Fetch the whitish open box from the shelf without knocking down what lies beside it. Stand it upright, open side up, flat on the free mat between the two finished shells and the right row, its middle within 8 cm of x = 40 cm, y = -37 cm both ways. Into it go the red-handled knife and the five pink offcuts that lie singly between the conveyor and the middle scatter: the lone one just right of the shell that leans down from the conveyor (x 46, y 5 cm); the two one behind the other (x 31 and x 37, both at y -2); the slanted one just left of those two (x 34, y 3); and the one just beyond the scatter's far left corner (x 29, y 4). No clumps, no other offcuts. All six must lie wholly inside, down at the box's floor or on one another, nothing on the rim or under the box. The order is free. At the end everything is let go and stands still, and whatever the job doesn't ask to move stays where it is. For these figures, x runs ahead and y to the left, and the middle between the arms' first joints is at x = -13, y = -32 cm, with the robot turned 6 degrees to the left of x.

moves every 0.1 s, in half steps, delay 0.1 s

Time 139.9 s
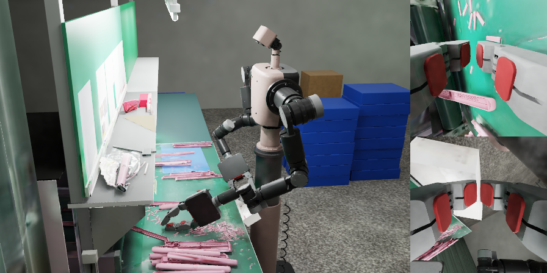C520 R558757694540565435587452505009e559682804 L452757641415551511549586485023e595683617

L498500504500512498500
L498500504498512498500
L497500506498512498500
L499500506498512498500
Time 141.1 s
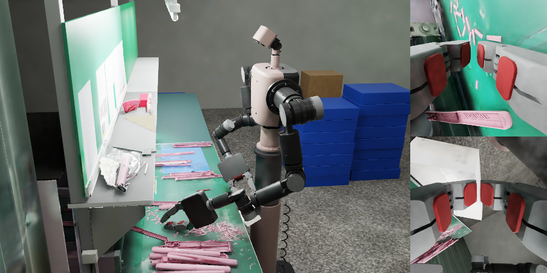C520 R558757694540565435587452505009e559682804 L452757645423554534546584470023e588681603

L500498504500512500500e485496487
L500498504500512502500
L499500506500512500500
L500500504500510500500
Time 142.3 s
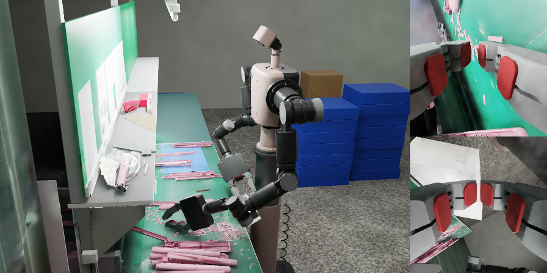C520 R558757694540565435587452505009e559682804 L454756651431552551537585462023e581679601

L513500515
L511500515
L511502515
L513502515
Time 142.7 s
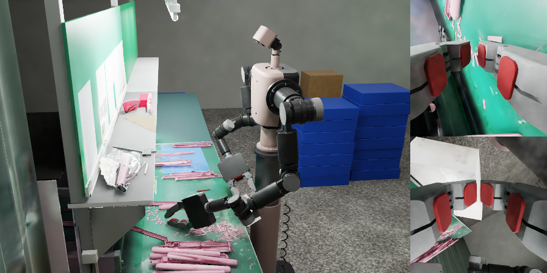C520 R558757694540565435587452505009e559682804 L456756654431552550537585462023e583680602

L513502515
L513502515
L513502515
L513502515
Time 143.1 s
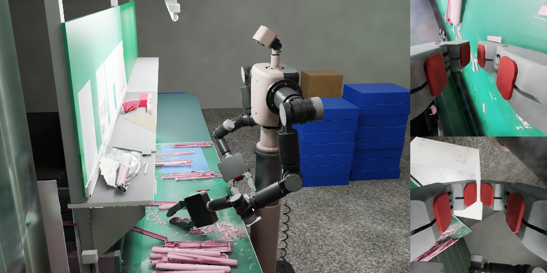C520 R558757694540565435587452505009e559682804 L458756656431552550537585462023e585681603

L513502515
L513502515
L513502515
L509502509
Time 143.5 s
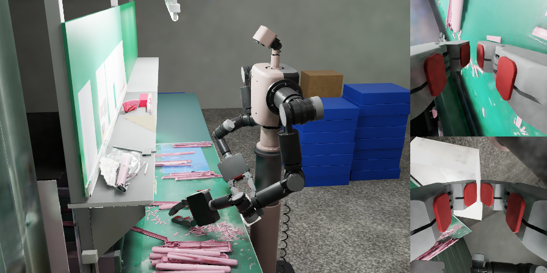C520 R558757694540565435587452505009e559682804 L461757660431552550537585462022e588681604

L509502509500498500500
L509500511498494500500
L509502509
L507502511500504500500
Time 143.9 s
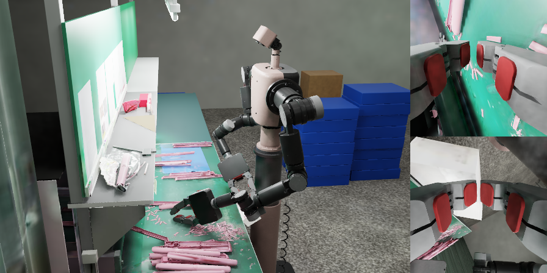C520 R558757694540565435587452505009e559682804 L462757661430552548538585463023e591682605

L507500511502508500500
L505500507502508502500
L503500506500508502500
L503500506500506500500
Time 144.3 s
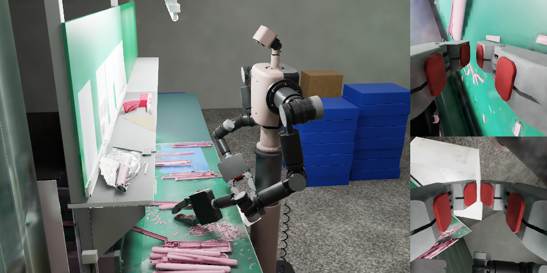C520 R558757694540565435587452505009e559682804 L464757664432551552535585462023e590682605

L503500508500506500500
L503500506500506500500
L504500504500506502500
L504500504500506502500
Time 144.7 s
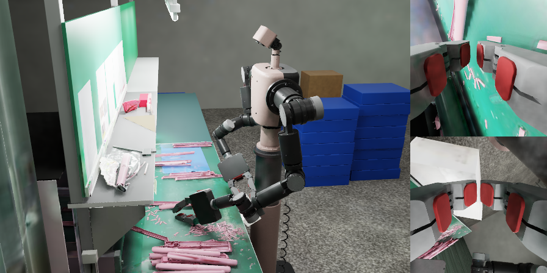C520 R558757694540565435587452505009e559682804 L465757666434551555534586461023e588681604

L504500504502506500500
L504500502
L502500502500504500500
L502500504
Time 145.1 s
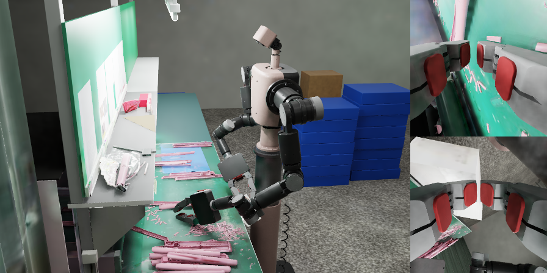C520 R558757694540565435587452505009e559682804 L466757667436550558531586460023e587681604

L502500502
L504500502500504500500
L502500502
L500500502500504502500
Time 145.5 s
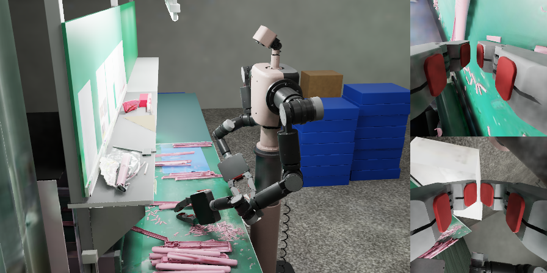C520 R558757694540565435587452505009e559682804 L467757668438550560530586459023e586681603

L504500504
L502500502500504500500
L504502502
L502500502500504500500
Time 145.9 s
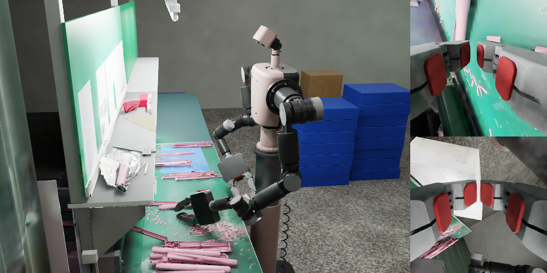C520 R558757694540565435587452505009e559682804 L467757668439550562529586459023e584681603

L502500502
hold
hold
hold
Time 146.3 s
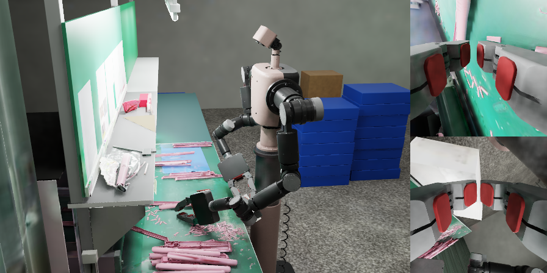C520 R558757694540565435587452505009e559682804 L467757668440550563528586458023e584680603

hold
L505500507500506502500
L509500511500510502500
L509500509502510500500
L511502511502512500500
L511500511500512500500
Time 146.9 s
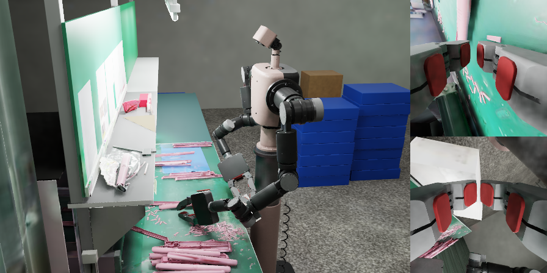C520 R558757694540565435587452505009e559682804 L469757671444549567525587457023e581680602

L513500511500514500500
L515500511500514500500
L515500510500512500500
L517500512500512500500
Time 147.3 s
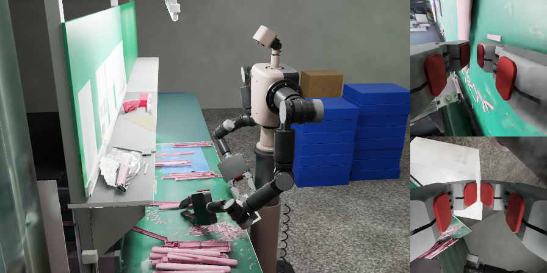C520 R558757694540565435587452505009e559682804 L472757673451548572520587455023e576678600

L515500511500512500500
L517500512500514500500
L519500512500514500500
L521500512500514500500
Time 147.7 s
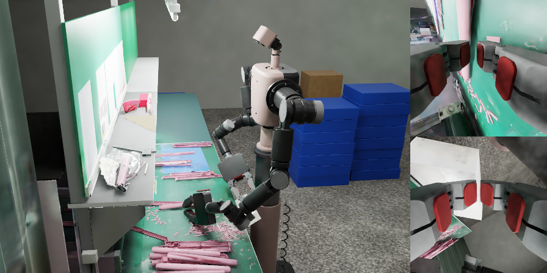C520 R558757694540565435587452505009e559682804 L476757676459548578514587453023e570676598

L523500512500514500500
L513500507500508500500
L513500507500508500500
L523502510500510500500
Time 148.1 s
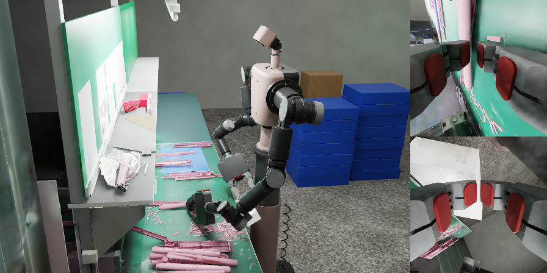C520 R558757694540565435587452505009e559682804 L481757679466548581510587452023e566675598

L516500506500506500500
L516500506500508500500
L523502508500510500500
L523500508500508500500
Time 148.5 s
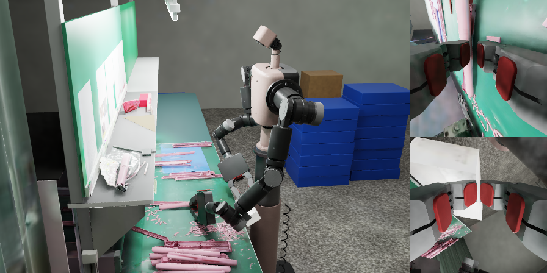C520 R558757694540565435587452505009e559682804 L484757680471548583507587452022e564674598

L523500508500508500500
L525502508500508500500
L525502506500508500500
L518500504500506498500
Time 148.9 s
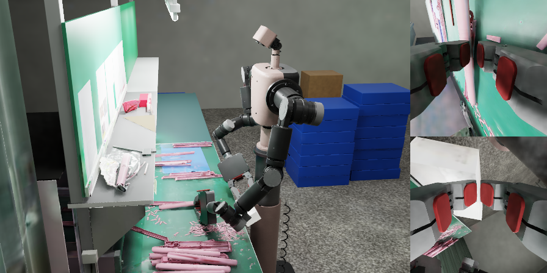C520 R558757694540565435587452505009e559682804 L489756682476548584504587452022e564673597

L518500504498506500500
L524502506498506500500
L527502507500506500500
L518502504
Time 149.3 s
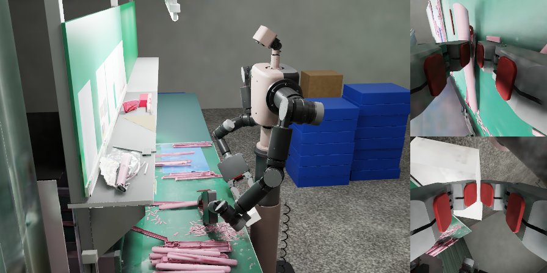C520 R558757694540565435587452505009e559682804 L495757684481548585501587451022e564673596

L518502504500504500500
L524500504500506498500
L528500505500508498500
L518502502
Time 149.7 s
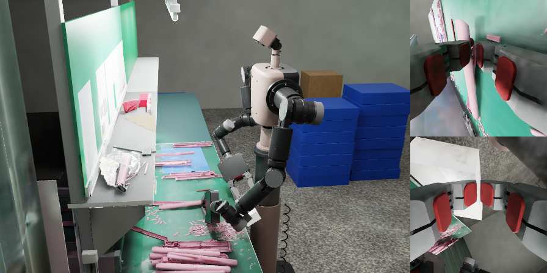C520 R558757694540565435587452505009e559682804 L499757685485548586499587451023e565673596

L518502502500504500500
L524500504500506500500
L528502505500508500500
L518502502
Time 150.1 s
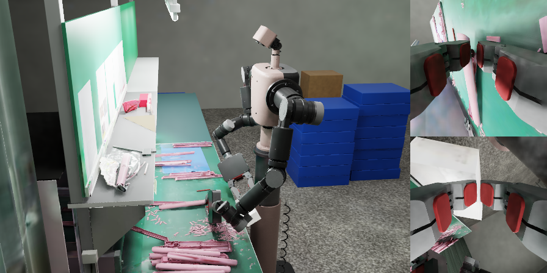C520 R558757694540565435587452505009e559682804 L504757686488548587497587451022e566673595

L518500502500504500500
L526500503500506500500
L528502503500508500500
L518502502
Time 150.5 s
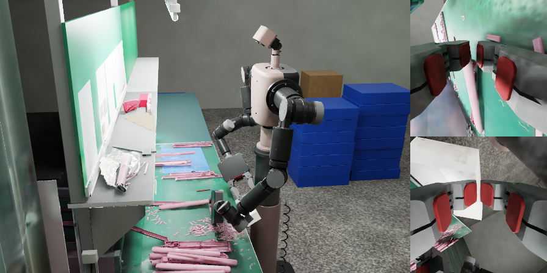C520 R558757694540565435587452505009e559682804 L509757686492548587495587452022e567674595

L518502502500504500500
L526500503500508500500
L528500501500508500500
L516502500
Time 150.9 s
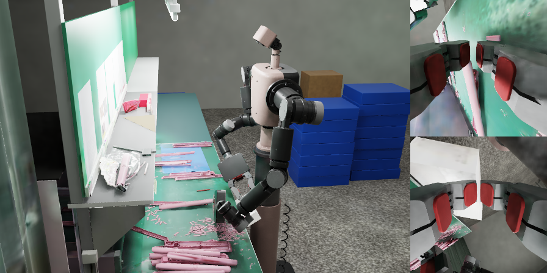C520 R558757694540565435587452505009e559682804 L513757687496548588492587452023e567673594

L518502500498506498500
L526500501498508498500
L528500501500506500500
L520502500
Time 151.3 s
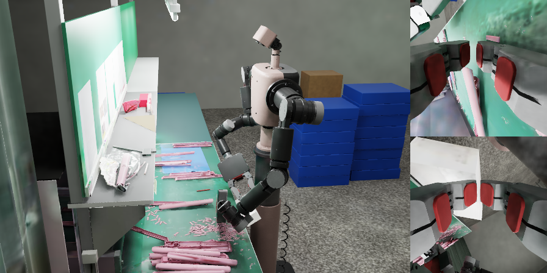C520 R558757694540565435587452505009e559682804 L517757687500549587490587452023e567673593

L518502500500504500500
L524500498500508500500
L528500499500508500500
L516502500
